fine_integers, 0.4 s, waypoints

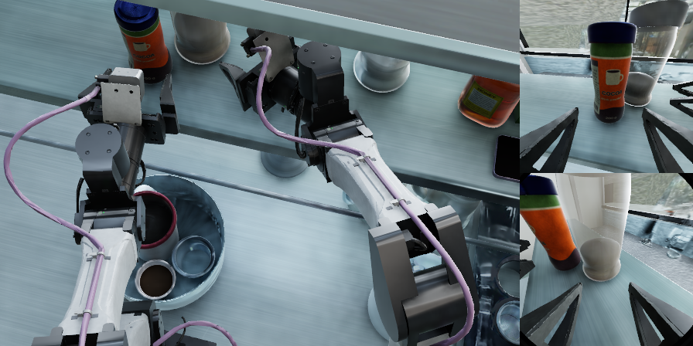R 434 149 47, 52 81 -27, 84 -54 -1, 62. L 346 285 62, 99 14 -8, 14 -99 0, 84. Camera -106 -15 881, 39 10 -92, 24 -97 0
43375,14861,4694,-18666,-10028,-14080,6229,34552,28462,6174,-22360,-1640,-20611,8430

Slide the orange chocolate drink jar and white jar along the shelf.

43414,15363,4595,-18646,-10038,-14118,6175,35461,28586,6239,-22360,-1640,-20611,8404
